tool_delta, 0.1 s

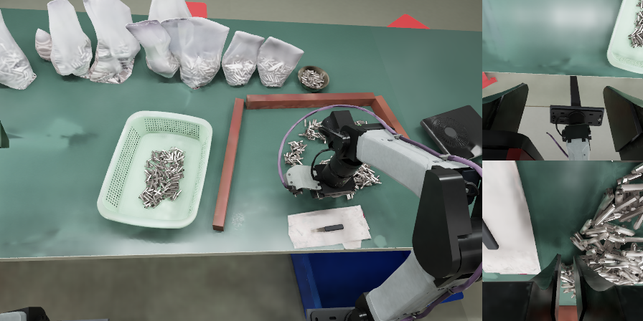R 301 709 319, -1 100 -2, -16 2 99, 14. L -365 419 252, -4 89 46, 100 1 6, 87. Camera 736, 8 87 49, 100 -9 0

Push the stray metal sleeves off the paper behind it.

R484484429498522508515 L500500500
